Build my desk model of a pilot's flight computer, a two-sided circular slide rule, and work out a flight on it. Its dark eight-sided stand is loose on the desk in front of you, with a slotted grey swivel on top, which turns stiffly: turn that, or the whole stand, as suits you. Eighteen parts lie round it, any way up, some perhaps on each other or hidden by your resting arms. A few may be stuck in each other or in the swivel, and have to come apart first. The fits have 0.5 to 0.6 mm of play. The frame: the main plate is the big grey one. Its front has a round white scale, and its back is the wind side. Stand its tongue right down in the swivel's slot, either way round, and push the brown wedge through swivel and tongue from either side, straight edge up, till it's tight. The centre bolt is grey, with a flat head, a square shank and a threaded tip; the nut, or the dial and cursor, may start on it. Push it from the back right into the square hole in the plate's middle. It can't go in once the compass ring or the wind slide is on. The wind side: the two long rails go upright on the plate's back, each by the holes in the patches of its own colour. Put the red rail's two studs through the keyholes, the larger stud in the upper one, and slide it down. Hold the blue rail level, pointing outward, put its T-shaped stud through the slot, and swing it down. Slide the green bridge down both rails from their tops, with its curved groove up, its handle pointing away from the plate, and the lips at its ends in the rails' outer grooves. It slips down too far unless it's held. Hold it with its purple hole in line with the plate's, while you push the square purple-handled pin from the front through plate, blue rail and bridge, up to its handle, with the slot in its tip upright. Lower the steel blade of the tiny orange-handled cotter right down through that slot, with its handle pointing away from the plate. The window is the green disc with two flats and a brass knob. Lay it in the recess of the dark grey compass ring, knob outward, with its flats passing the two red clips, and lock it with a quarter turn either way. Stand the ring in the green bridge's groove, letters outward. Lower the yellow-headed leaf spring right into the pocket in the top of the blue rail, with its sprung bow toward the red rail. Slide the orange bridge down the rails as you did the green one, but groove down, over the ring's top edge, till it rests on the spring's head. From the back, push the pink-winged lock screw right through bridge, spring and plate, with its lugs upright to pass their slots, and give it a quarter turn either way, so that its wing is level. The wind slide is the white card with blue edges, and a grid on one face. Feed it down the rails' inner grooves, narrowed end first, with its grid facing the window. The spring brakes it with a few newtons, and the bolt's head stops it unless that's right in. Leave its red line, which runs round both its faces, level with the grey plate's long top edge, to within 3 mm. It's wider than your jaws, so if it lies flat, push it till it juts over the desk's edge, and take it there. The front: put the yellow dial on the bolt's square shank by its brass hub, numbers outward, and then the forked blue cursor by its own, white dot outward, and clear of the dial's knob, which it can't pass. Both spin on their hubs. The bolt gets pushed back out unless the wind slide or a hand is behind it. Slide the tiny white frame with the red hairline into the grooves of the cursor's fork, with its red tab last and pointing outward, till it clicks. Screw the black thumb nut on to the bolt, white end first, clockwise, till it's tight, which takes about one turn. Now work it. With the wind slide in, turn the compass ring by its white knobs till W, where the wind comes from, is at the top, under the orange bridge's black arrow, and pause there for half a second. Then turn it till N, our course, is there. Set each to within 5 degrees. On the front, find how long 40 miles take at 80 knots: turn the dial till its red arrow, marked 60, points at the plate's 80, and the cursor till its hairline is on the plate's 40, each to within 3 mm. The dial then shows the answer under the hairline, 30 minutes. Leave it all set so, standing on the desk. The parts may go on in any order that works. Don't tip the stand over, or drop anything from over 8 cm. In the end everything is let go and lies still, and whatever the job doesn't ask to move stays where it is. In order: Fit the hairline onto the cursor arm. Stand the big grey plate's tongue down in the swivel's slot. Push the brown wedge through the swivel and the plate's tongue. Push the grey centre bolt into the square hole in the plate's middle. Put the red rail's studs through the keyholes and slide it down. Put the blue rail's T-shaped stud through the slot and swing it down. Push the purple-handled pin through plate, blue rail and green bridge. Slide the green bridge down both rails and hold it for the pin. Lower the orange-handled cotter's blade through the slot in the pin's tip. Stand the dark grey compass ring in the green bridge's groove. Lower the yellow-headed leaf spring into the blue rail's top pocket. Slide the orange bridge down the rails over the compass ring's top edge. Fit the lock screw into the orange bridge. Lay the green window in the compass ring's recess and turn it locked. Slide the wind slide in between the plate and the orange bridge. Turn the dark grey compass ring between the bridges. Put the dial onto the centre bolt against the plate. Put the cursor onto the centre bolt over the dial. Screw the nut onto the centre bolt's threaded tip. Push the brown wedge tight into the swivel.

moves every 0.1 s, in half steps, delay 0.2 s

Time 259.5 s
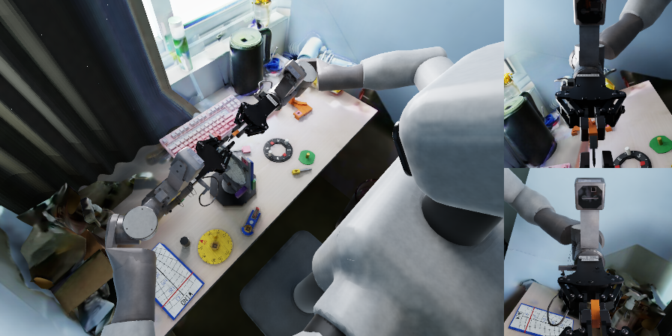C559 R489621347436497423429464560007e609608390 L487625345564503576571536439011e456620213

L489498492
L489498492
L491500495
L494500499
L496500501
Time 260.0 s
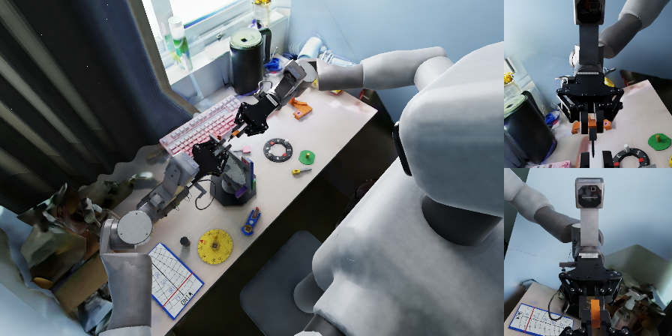C559 R489621347436497423429464560007e609608390 L485625343564503576571536439011e456618212

L496498501
L496498501
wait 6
L499502496497500505500e499494494
L502506484488500516500e500478484
L501510467479500533500e499456468
L495512452473498549500e503438455
L481514440470492555500e510430446
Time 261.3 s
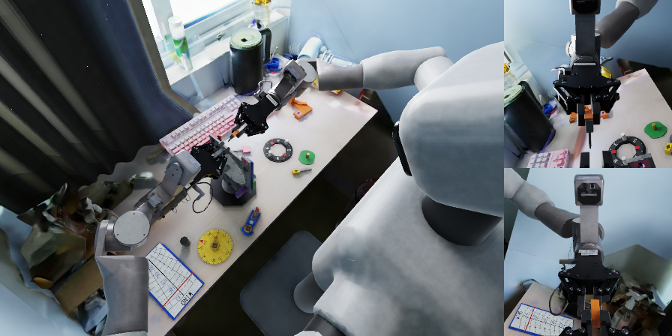C559 R489621347436497423429464560007e609608390 L484627341563513577568537437011e457615209

L465512430468486557500e520430441
L455508428468482557500e526436444
L452502432473480550500e531446449
L459496443482482539500e528460457
L474498463489488524500e520476473
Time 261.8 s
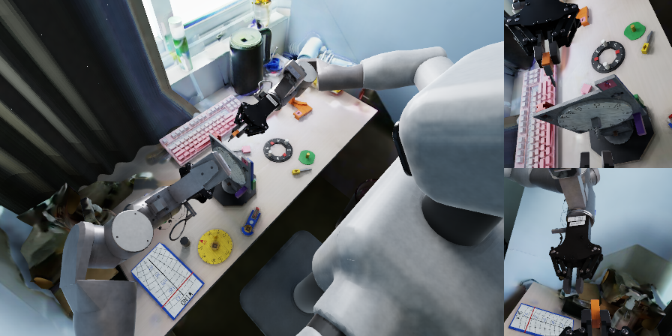C559 R489621347436497423429464560007e609608390 L475631325535561571556548432011e460600196

L492498485496496511500e508492489
L501502496
hold
hold
hold
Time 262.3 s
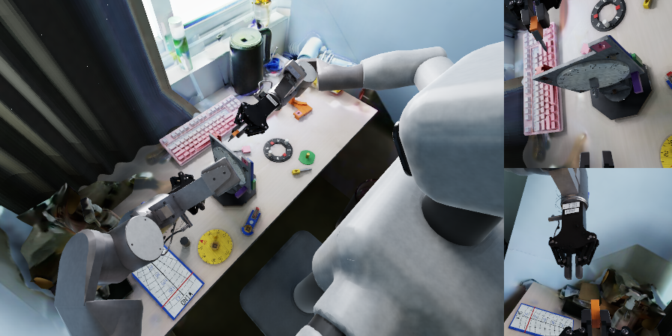C559 R489621347436497423429464560007e609608390 L471631319520570569553551432011e464594191

L498504500e500500500
L488514504498496502500e498502502
L477530507499492506500e497506505
L469544509497490508500e493508509
L463560508494490511500e492512511
L455570509494488515500e488514516
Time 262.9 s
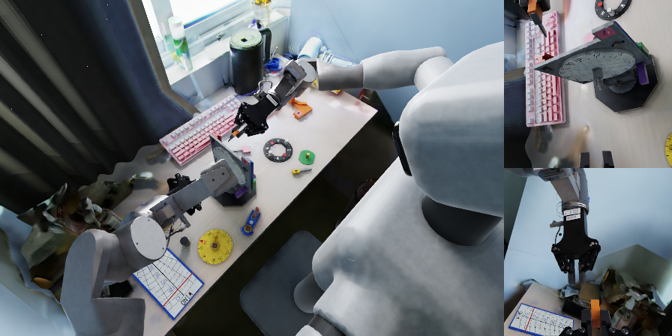C559 R489621347436497423429464560007e609608390 L467635319514571569554553434011e463595192

L451580507494486517500e488516516
L450588505493486521500e488520518
L452590503494488525500e489524520
L458588502494492527500e489526520
L464588499496494529500e491528520
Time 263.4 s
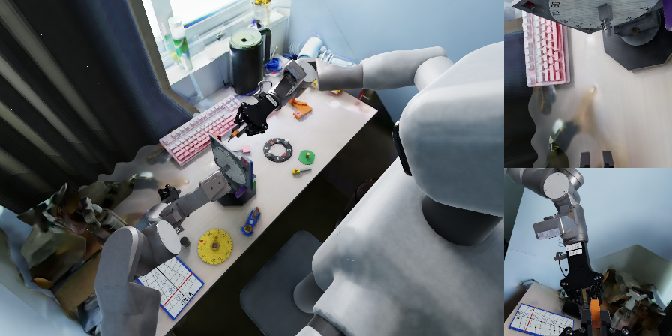C559 R489621347436497423429464560007e609608390 L452653321491574566551561439011e461599195

L474582500499496533500e493530519
L486576500499500535500e493532519
L501568504501506534500e495534521
L513556508505508534500e497534519
L530546510507512533500e499536518
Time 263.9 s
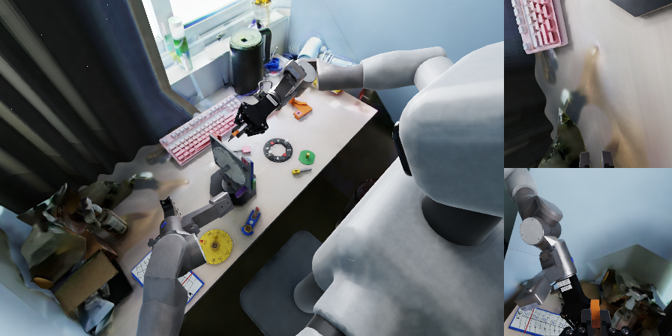C559 R489621347436497423429464560007e609608390 L442671323465566566530575441011e459606200

L548536513509516533500e500536516
L563526513513520530500e502536516
L577516513516522528500e504534514
L585508512516522526500e506534513
L596500510518524524500e506532513
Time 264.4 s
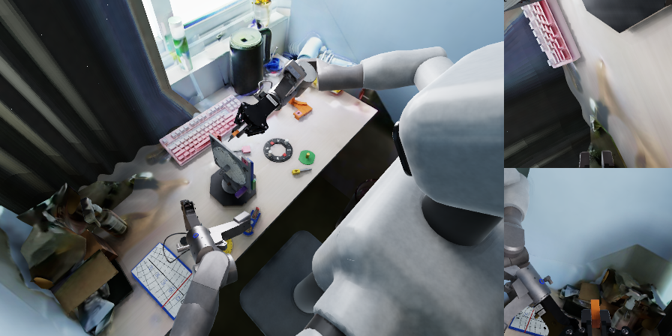C559 R489621347436497423429464560007e609608390 L451676327455544578495586449011e459615204

L598492506519524519500e508530511
L597492500516522516500e507526507
L590488497516520514500e507524507
L582486496516518510500e507520505
L568488494513514506500e507516505
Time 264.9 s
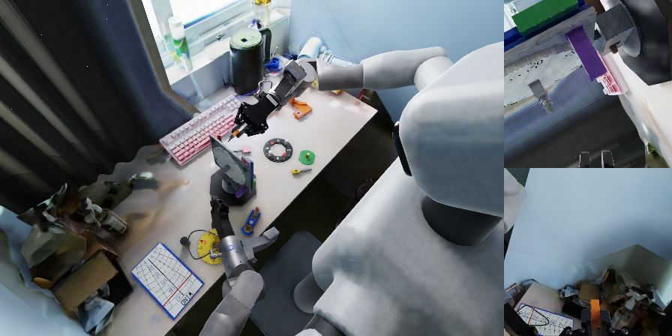C559 R489621347436497423429464560007e609608390 L474672329466519592467589469011e461622206

L550492495509510505500e505512503
L530498496505508503500e502506502
L514500498e502502500
L506504499
hold
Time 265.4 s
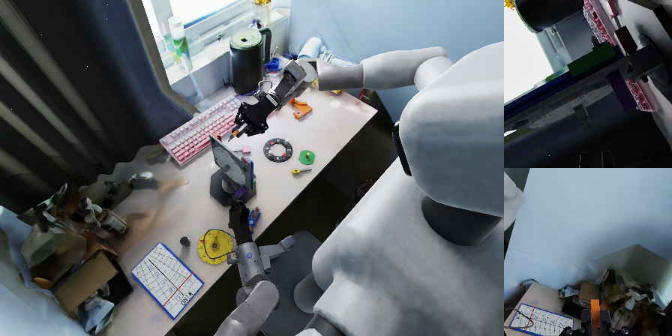C559 R489621347436497423429464560007e609608390 L486669328475509596460590481011e462625207

hold
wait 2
R512522510499502492493e514500498
R546578538500508476493e547502493
R593638565499514456493e585500485
R628664570498516444493e602494477
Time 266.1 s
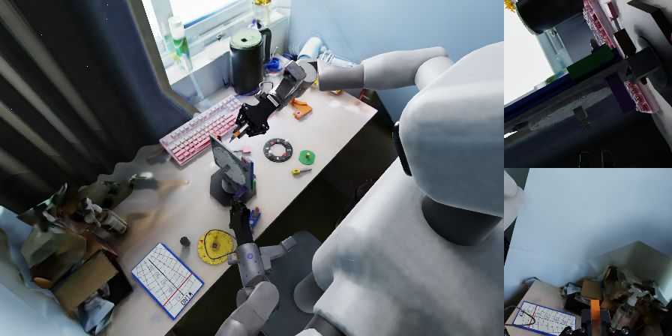C559 R491625348435500424428467561007e612607389 L487669328475509596459589481011e462625207

R633646555494514448493e593488474
R600594534495510466493e564490478
R544540514498506486493e529494490
R510508501
hold
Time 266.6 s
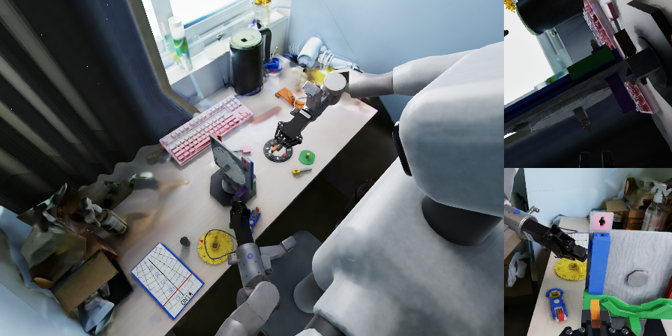C559 R517656361432523430428496569007e630606385 L487669328475509596459589481011e462625207

hold
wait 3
R480520491500500498493e481510505
R440568462499500494493e439536513
R413604432499500492493e409560513
R429590430497498492493e422554505
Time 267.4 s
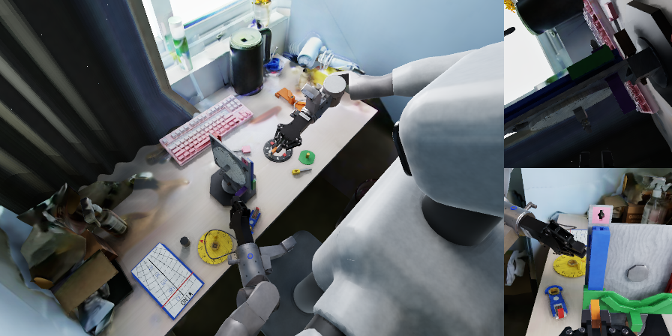C559 R514660360432524431429497570007e628607385 L487669328475509596459589481011e462625207

R470544460e462528500
R493514491
R500506502
R500504502
hold
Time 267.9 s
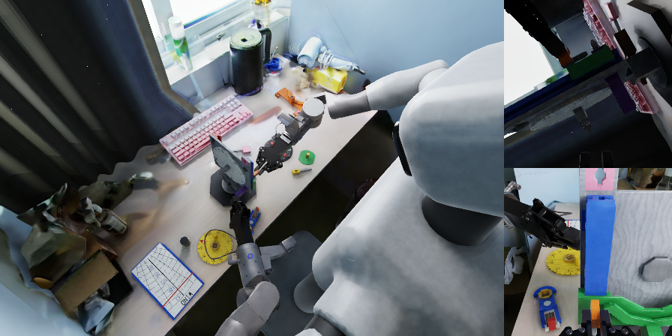C559 R503673350433526430428500569007e616616386 L487669328475509596459589481011e462625207

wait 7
R500500500498502502493
R500504500
R500508500
R500508500
R500506500
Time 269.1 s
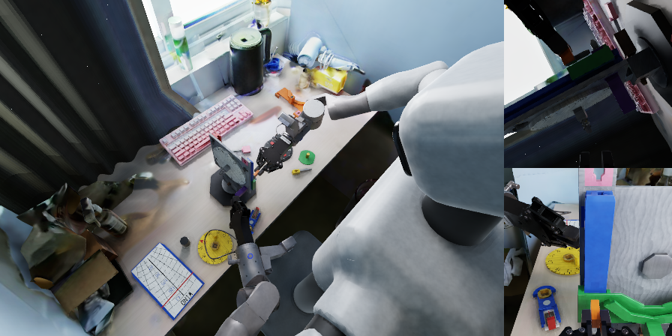C559 R503674350432525431429500570007e616616386 L487669328475509596459589481011e462625207

R500506500
R500508500
R500510500
R500508500
R502506498
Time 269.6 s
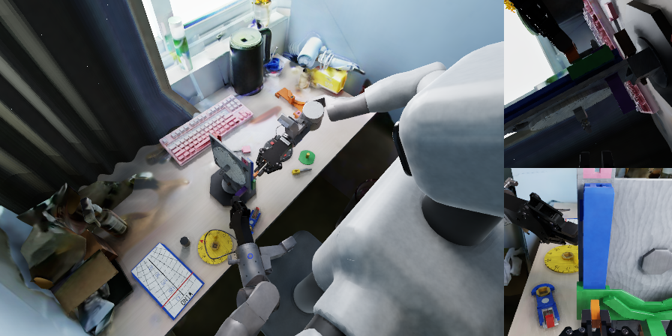C559 R503676350432525431429500570007e615617386 L487669328475509596459589481011e462625207

R502504500
hold
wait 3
R500504500
R500508500
R500506500
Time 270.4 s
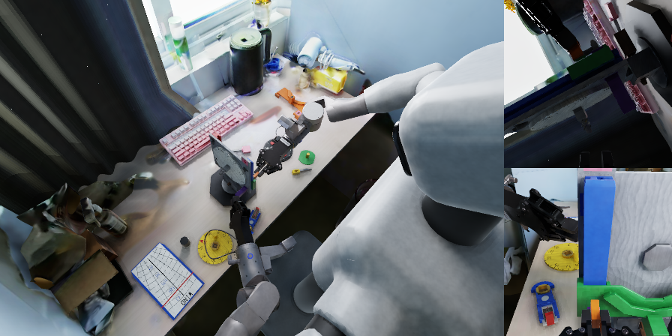C559 R503677350432525431429500570007e615617386 L487669328475509596459589481011e462625207

R500506500
R500508500
R500510500
R500508500
R500506500
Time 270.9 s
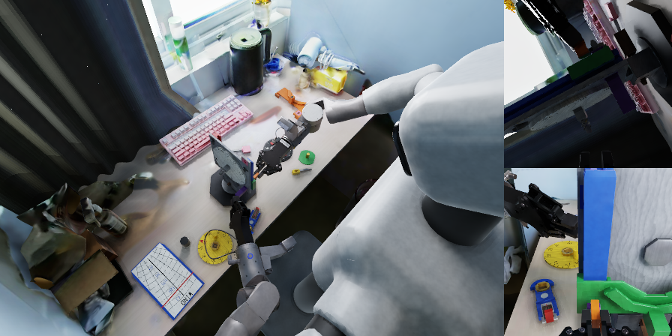C559 R503679350432525431429500570007e614618386 L487669328475509596459589481011e462625207

R500506500
hold
hold
hold
hold
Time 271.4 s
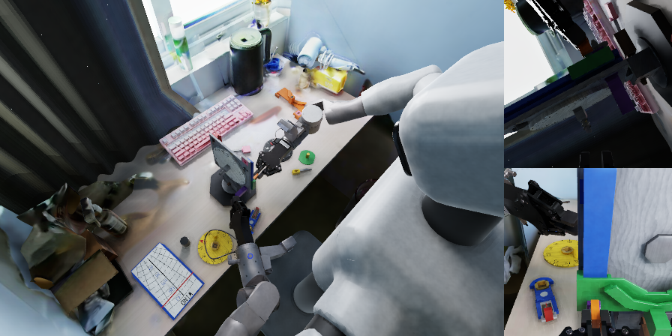C559 R502680350432525431429500570007e614619386 L487669328475509596459589481011e462625207

R502502500502500498514
R502502500502500498508
R500498500500500500505
R498494500
R498494500
R498494500
R501494504
R503494506
R503496506
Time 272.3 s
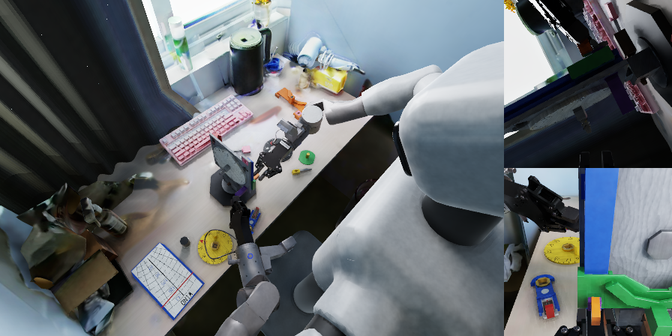C559 R503680350432526431429500570016e614619386 L487669328475509596459589481011e462625207

R503496506
R503494508
R505494509
R505494509
R505494507
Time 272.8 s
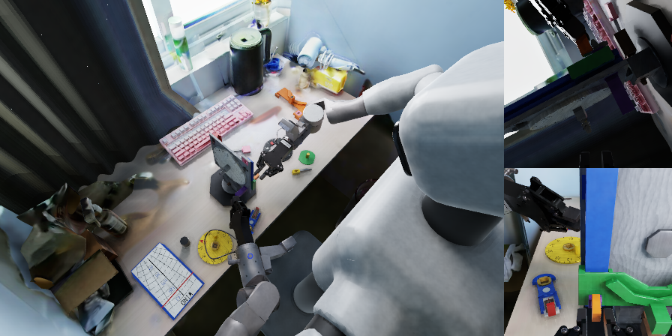C559 R504680351432526431429500570016e615618386 L487669328475509596459589481011e462625207

R503494508
R501494506
R503494506
R503496508
R503496506
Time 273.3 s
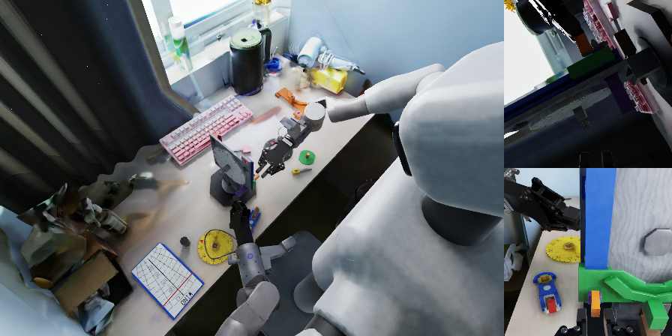C559 R505679352432526431429500570016e615618386 L487669328475509596459589481011e462625207

R501496504
R501496504
R498496502
R498496502
R498496502
R498496502
R498496502
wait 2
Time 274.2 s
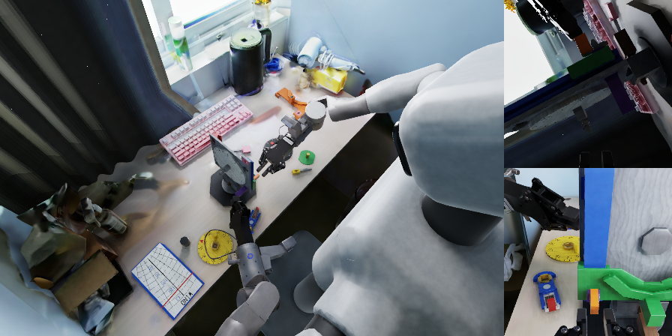C559 R506679353432526431429500570016e616617386 L487669328475509596459589481011e462625207

R504502501506494497500e496494503
R517512504523480495500e487480510
R530522522545464489500e474464516
R542526552560452481500e465448521
R549522596569452476500e461434522
R550510634575458473500e464426517
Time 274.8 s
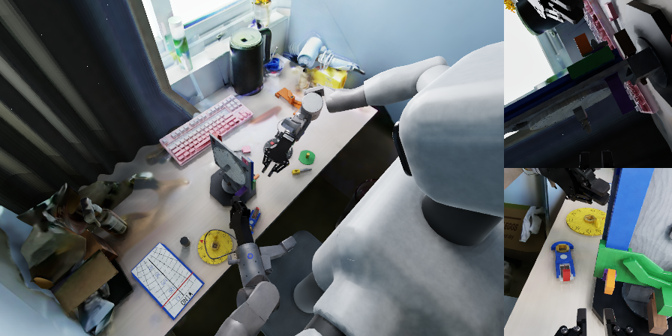C559 R512683355450546427416492553016e613612388 L487669328475509596459589481011e462625207

R549492652571468471500e471428512
R539474638557480475500e481438507
R522476592538490484500e488458504
R506486538516498496500e496482501
R501498506
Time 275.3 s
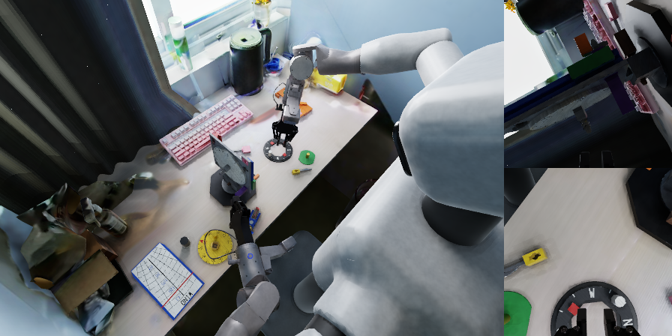C559 R525684387486589457402494520016e606597391 L487669328475509596459589481011e462625207

hold
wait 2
R506506501505498495500e500500500
R520518509517496489500e502498500
R529526516532492485500e506494499
R530526526542490486500e510492501
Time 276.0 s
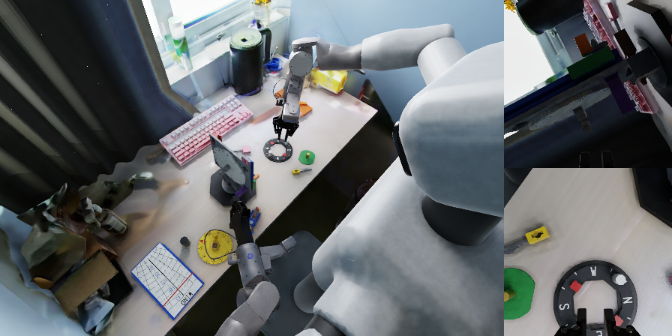C559 R527684391490593464402496518016e606595391 L487669328475509596459589481011e462625207

R522516529543488492500e510494501
R512506527538490494500e510494499
R504500516524494498500e504496499
R499498504510498501500e502498500
hold
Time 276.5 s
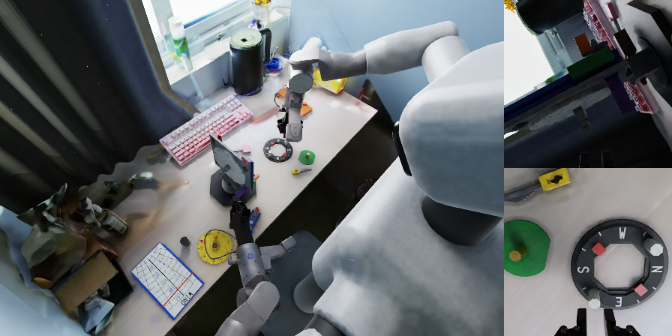C559 R533689398500600497401500510016e607594391 L487669328475509596459589481011e462625207

hold
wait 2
R500500500500498500508
R500500500500498500508
R500500498500500500506
hold
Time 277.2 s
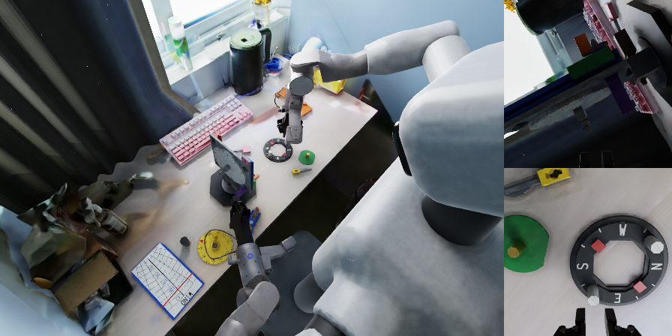C559 R532689399500600500400500510020e608594391 L487669328475509596459589481011e462625207

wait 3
R500506500
R500512500
R502512500
R502514500
R500514500e486484500
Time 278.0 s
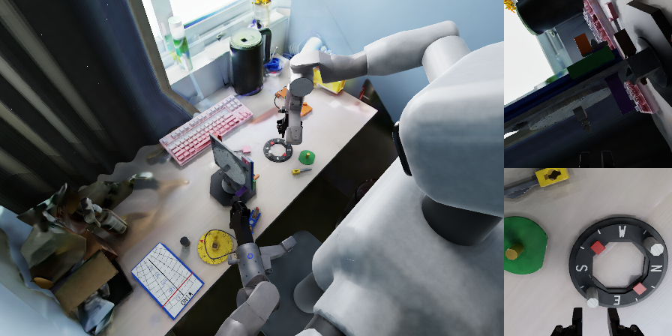C559 R532690398500600500400500510023e607594391 L487669328475509596459589481011e462625207

R502516500e484480500
R501508506
R501508504
R498508502
R500510502
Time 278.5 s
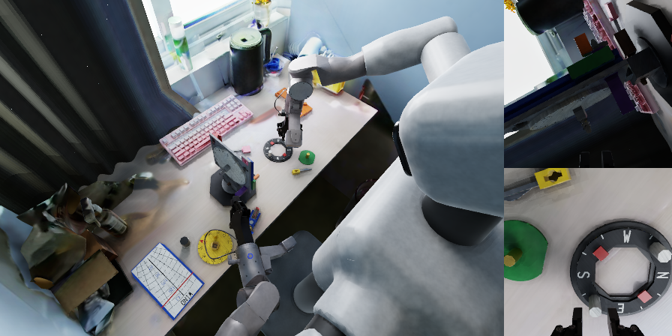C559 R533693398500600500400500510023e605592391 L487669328475509596459589481011e462625207

R502510502
R502510500e488488500
R500510500e486486500
R501506506
R499506504
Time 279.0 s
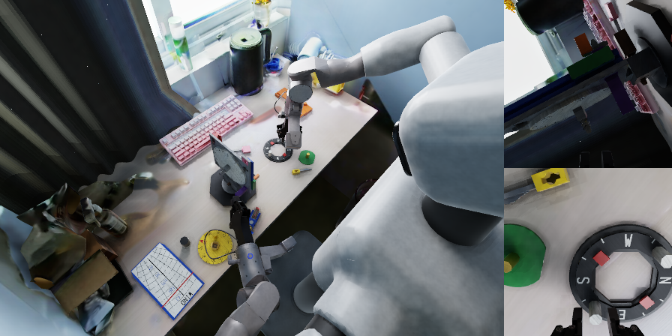C559 R533695398500600500400500510023e604591391 L487669328475509596459589481011e462625207

R498508502
R500510500
R502510500
R502510500
R500508502
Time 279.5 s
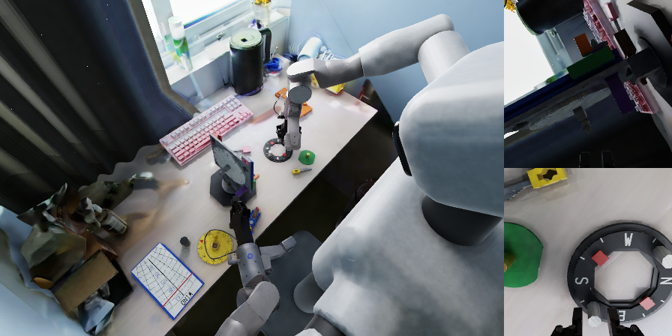C559 R532696398500600500400500510023e603591391 L487669328475509596459589481011e462625207

R500506502498500500477e492492499
R500504500498500500477e492492499
R501498504502500498488
R500498502502500500489
R500500502500500500489
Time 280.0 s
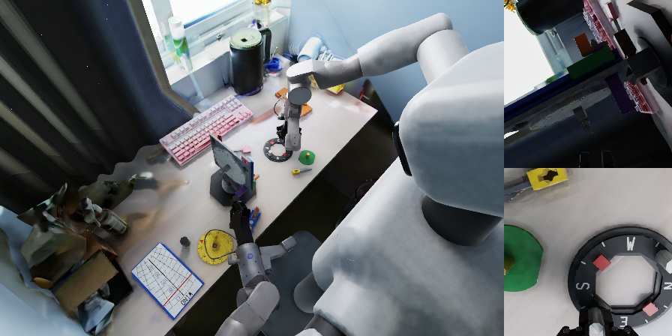C559 R533698398500600500400500510012e602590391 L487669328475509596459589481011e462625207

R500500502500500500489
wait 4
R500492502
R500486502
R498482500
R498480498
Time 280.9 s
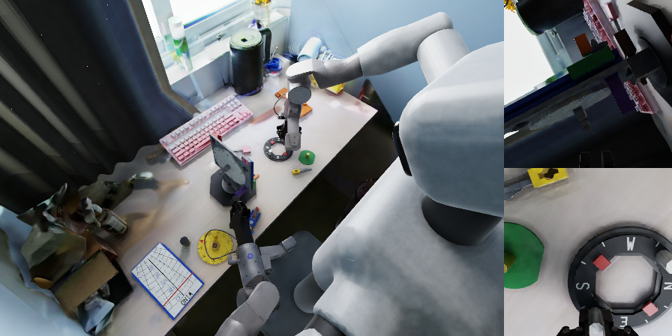C559 R533697398500600500401500510012e602590391 L487669328475509596459589481011e462625207

R498486498
R500494498
hold
hold
R499500492494500501490e500502500
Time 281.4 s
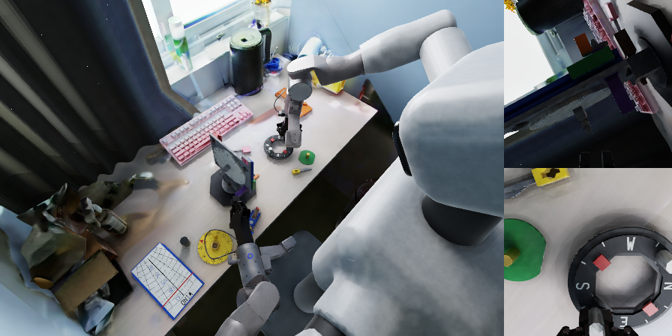C559 R533694398500600500401500510012e603589391 L487669328475509596459589481011e462625207

R498496476482504501490e502506500
R496490458470506500490e506514501
R492482445458508504490e508520501
R483468438449508512490e512522500
R473450441444508516490e512524500
R465436453445506522490e512526498
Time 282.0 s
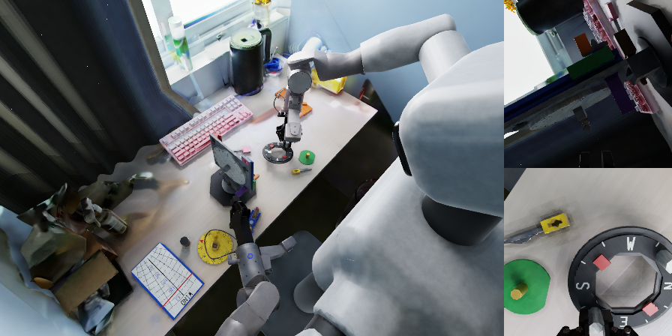C559 R531690387497596474401501513012e604591391 L487669328475509596459589481011e462625207

R461428469450506530490e512524498
R463426483458506530490e514522498
R471432496466506529490e512520498
R476446504476504526490e508516499
R489470508486504514490e506510499
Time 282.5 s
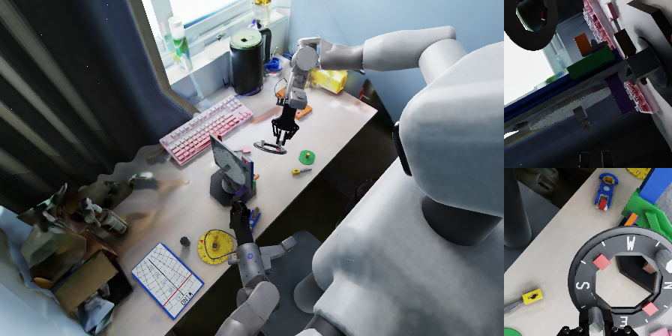C559 R521671377475571435403485520012e607596391 L487669328475509596459589481011e462625207

R497490505495502505490e502504500
hold
hold
hold
hold
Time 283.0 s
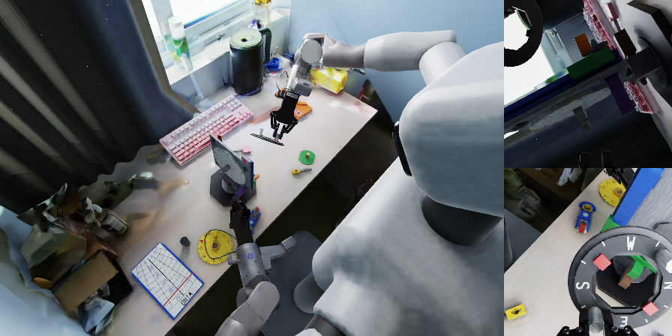C559 R519665378468563429405478523012e608599391 L487669328475509596459589481011e462625207

R493504493496500503490e498508500
R470510474488502512490e490528498
R442516450477506522490e481552495
R427522430468510527490e478576487
R422522425460516532490e479592479
R427520428454522533490e485602470
R439518442452526529490e492602461
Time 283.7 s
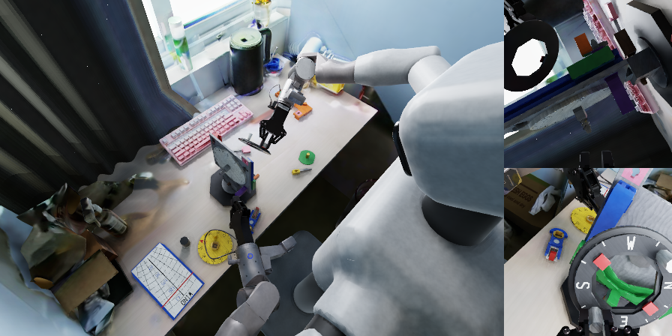C559 R506667368453542422412466534012e605610389 L487669328475509596459589481011e462625207

R454516460455528525490e498592458
R470516476464526517490e504572461
R486512488477516509490e504544473
R495506495490506503490e500518488
hold
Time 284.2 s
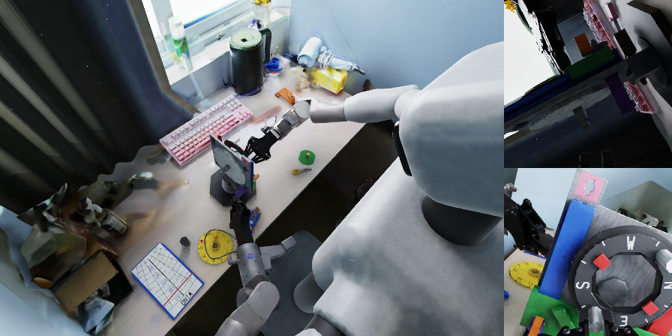C559 R493670357431500428432466565012e603630381 L487669328475509596459589481011e462625207

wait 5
R500502500
hold
R500506500
R500508500
R500508500
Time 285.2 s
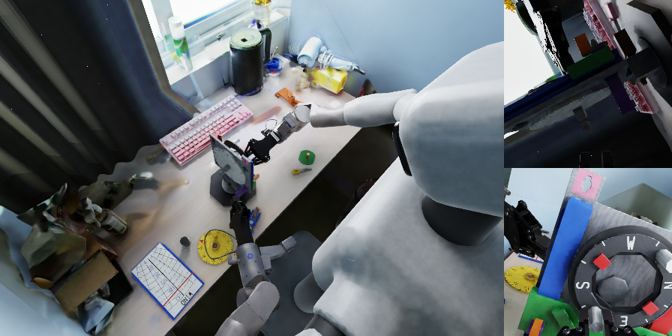C559 R493671357430499429433466566012e603632380 L487669328475509596459589481011e462625207

R502508500
R502508500
R500510500e499514490
R500508500e499514490
R500506500
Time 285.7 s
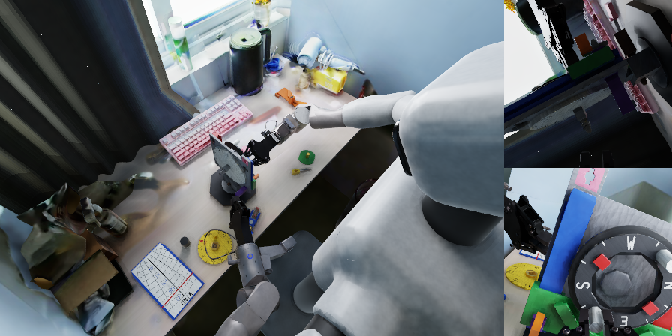C559 R493673357430499428433465566012e602633379 L487669328475509596459589481011e462625207

R500508500
R500510500
R500508500
R500504500
hold
